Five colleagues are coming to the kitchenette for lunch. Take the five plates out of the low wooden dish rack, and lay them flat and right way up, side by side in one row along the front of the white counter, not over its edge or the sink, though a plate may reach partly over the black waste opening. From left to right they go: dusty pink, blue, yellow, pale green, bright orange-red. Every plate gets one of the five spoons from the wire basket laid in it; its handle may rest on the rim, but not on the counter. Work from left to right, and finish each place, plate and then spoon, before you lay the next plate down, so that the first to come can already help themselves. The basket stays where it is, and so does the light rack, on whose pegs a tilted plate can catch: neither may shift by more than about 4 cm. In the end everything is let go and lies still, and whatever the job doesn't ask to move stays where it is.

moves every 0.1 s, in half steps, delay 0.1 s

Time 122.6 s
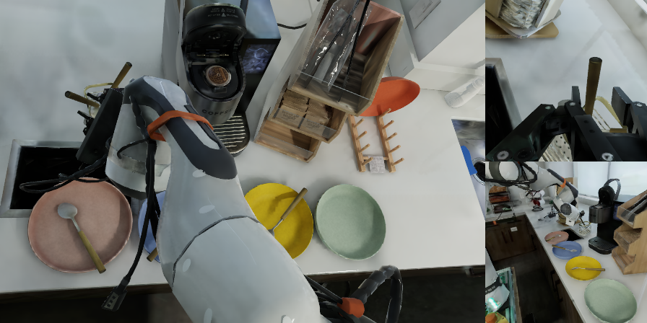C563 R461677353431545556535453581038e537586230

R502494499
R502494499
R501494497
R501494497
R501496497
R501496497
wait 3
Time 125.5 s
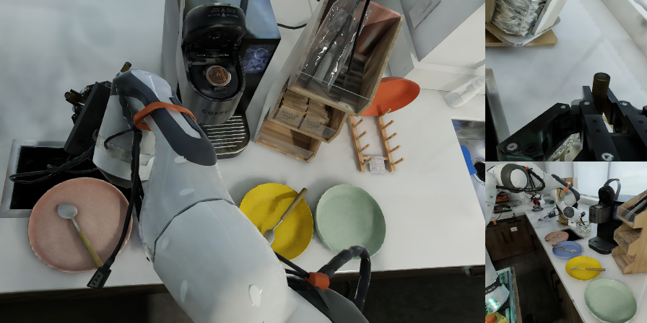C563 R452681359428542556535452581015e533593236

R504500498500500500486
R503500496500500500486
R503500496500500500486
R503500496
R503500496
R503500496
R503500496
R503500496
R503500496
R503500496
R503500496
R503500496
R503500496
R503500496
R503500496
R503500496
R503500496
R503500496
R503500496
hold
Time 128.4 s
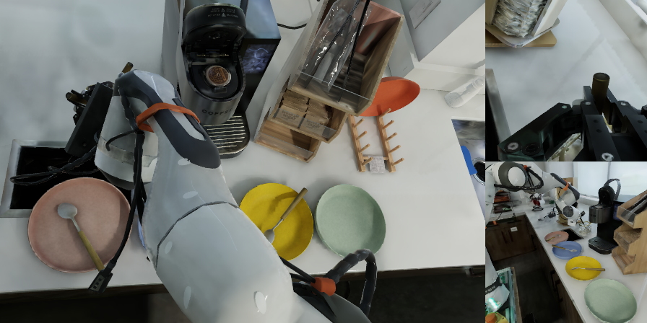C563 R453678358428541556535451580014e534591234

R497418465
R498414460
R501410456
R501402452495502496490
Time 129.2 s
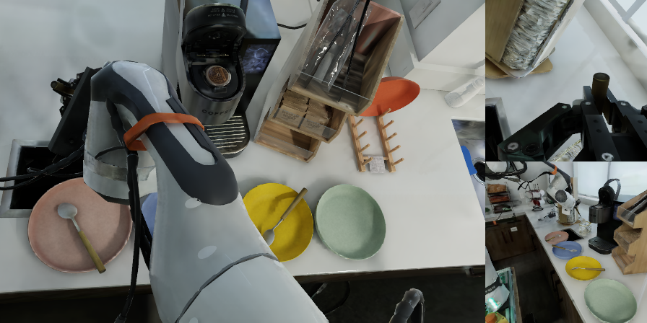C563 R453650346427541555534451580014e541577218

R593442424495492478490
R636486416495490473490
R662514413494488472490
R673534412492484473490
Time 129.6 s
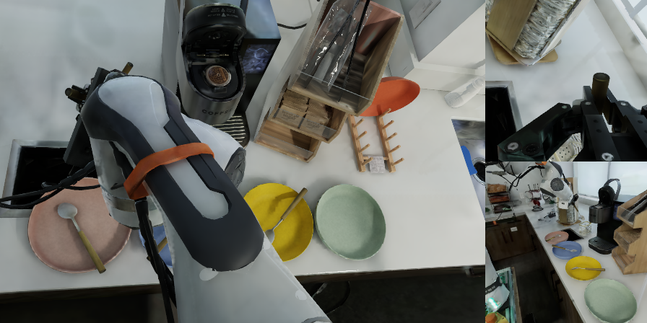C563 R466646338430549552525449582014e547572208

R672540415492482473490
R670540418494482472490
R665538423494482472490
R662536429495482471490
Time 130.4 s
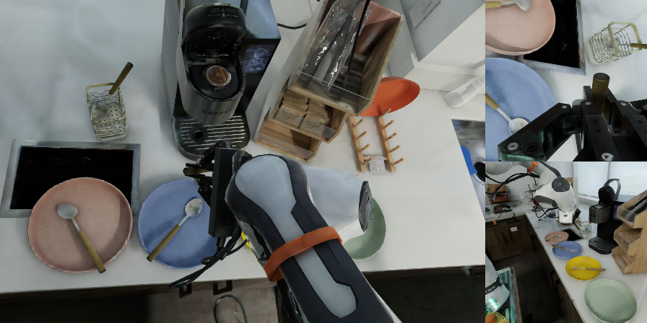C563 R522666314442574534493454589014e562567187

R672528460499478462490
R675528466498476460490
R677528469500476459490
R680528474499474457490
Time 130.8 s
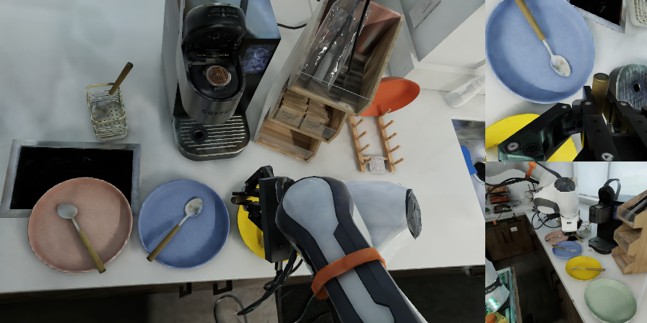C563 R545673306451583526477459588014e564567183

R684528477498474455490
R687528480497472454490
R690532485496472452490
R693540490495470450490
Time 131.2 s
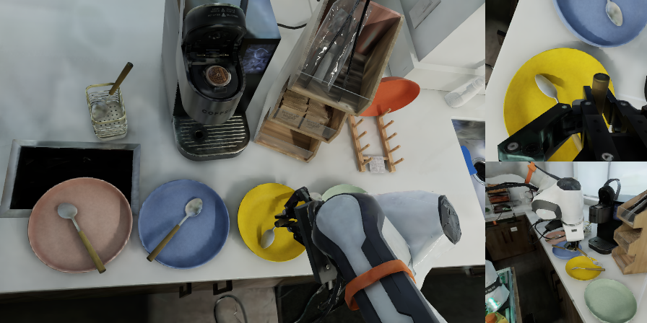C563 R574681296468593517456469585014e565567184

R694546496494468447490
R690554505494468444490
R685560517498468442490
R644566530500472450490
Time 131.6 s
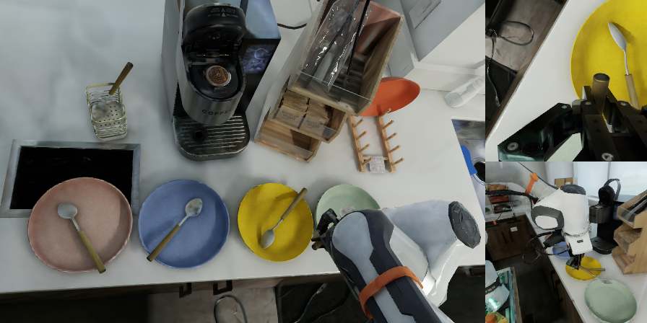C563 R596690289485598509441484579014e566567187

R605572538501478461490
R567570543503484471490
R546564546505488479490
R538536548507492485490
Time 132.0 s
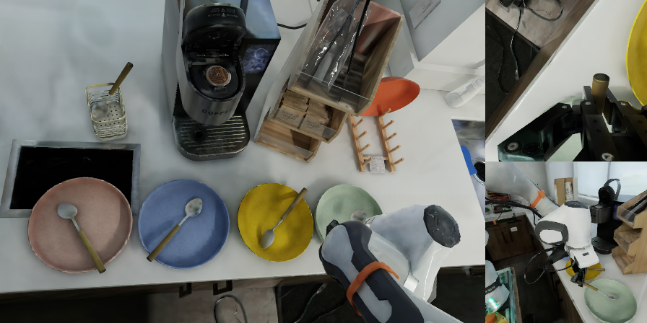C563 R607702287499600505433496574014e568568197

R531512549508494486490
R528492551509494488490
R525482550510494490490
R525480550510494490514
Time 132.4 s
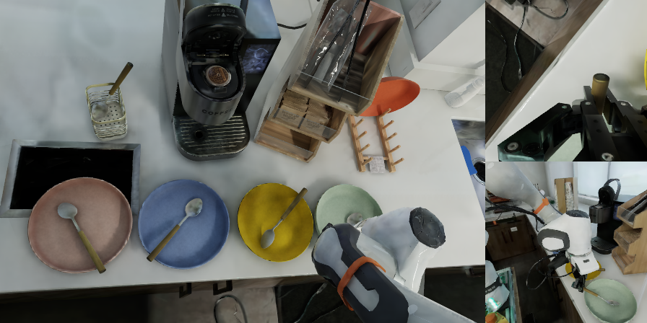C563 R609708287500600503432498573014e569570202

R525480550510494490512
R521484543507496492512
R517490532503498494505
R512498518
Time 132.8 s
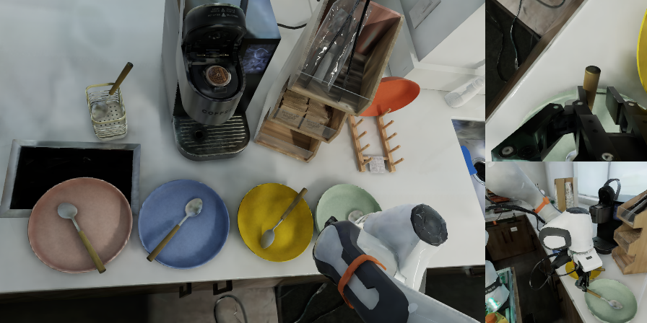C563 R610705292504600508430497571027e569570202

R508504507
R504506500
R501504497
hold
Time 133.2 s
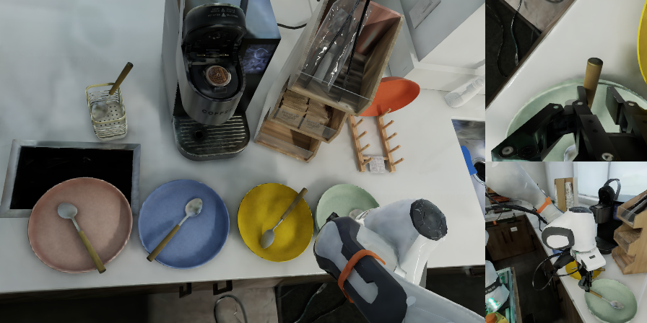C563 R612706293505600508430498571027e569570204

hold
hold
hold
hold
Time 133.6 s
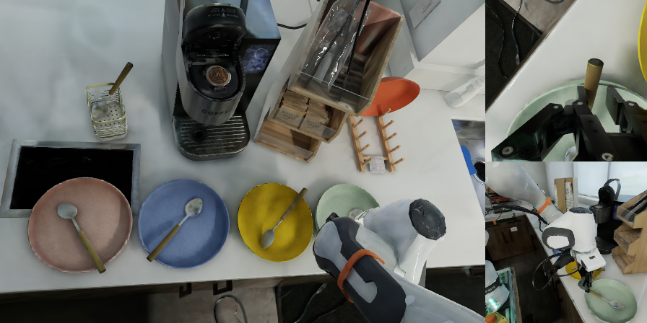C563 R612706293505600508430498572027e569570204

hold
hold
hold
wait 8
R498502496
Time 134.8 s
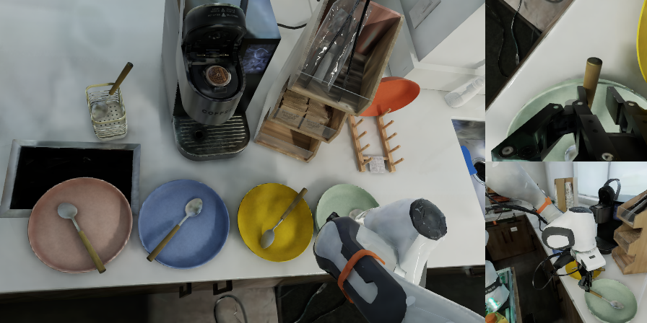C563 R612705293505600508430498572027e569570204

R498502496
R498502496
R498502496
R498502496
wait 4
R502480499
R502460499
R502434499500496500500
R503414496498494501500
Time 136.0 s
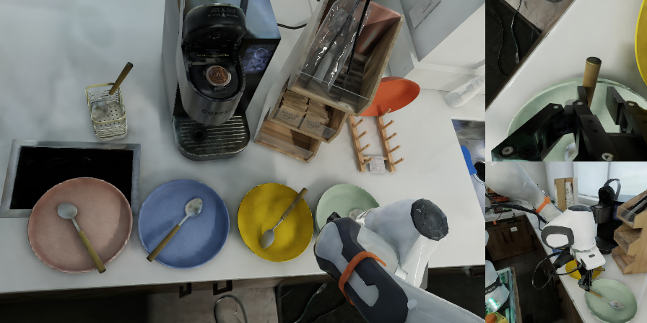C563 R612702293505599508429498571027e568569201

R520390519501474497500
R534376541501456493500
R555380575503434489492
R572394598504420486492
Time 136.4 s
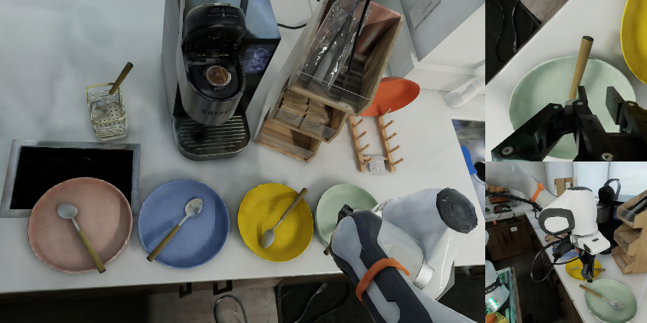C563 R614688297506599511421498561026e568568194

R582416617506412485494
R585434629508410486500
R583452644511410487500
R583462651516408487500
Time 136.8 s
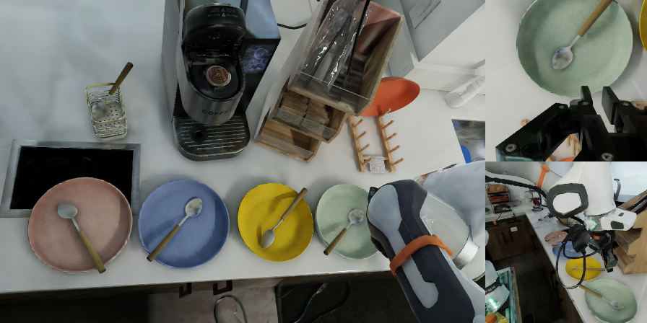C563 R625671310509597521403504522019e569569197

R583470655518410483500
R586472658523410480500
R588474657529412477500
R586474661534414475500
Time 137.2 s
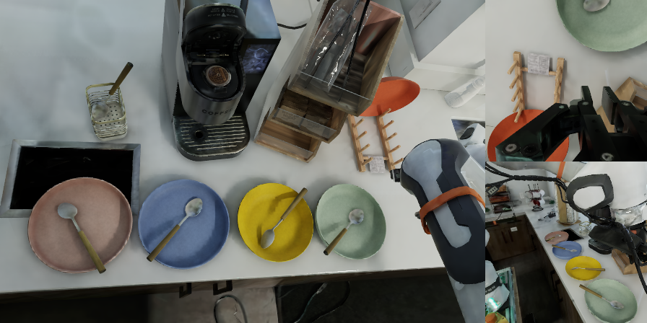C563 R637662331503593537405514473019e572573210

R584478662537416471500
R580480663540418469500
R577486665543420465500
R574490665543422463500
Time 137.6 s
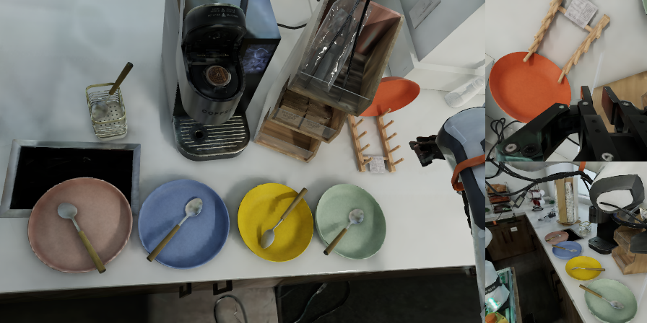C563 R648656349497584554427535442019e579579221

R570498665544424460500
R564504668546424459500
R554518664543430458500
R544530663541434459500
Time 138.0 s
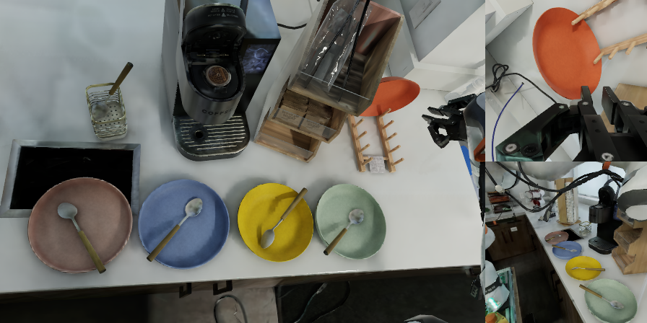C563 R656653368492573567462560430019e588590231

R527544645533446468500
R513552628528456476500
R507544592518472488500
R502532563514482497500
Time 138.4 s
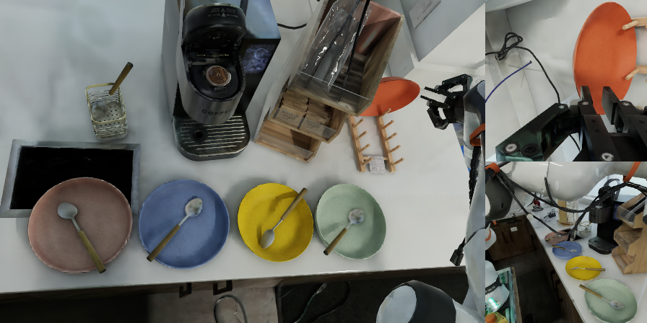C563 R659657383487567573488572432019e596603240

R502520540510488501500
R499512528508492502500
R495512521506492503500
R492518518505494504500
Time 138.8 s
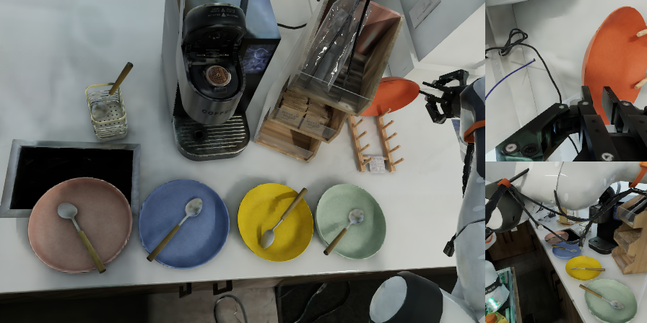C563 R660657386486566574491574433019e598609243

R493520517505496504500
R498516513
R499508507
hold
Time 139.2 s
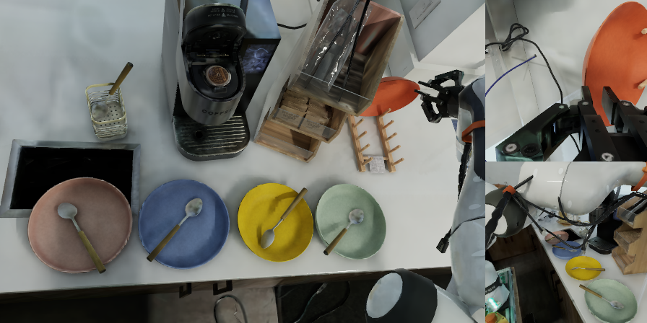C563 R660661388484564575491575434019e599612244

R499494498
R498492496
R498496496
R497500495
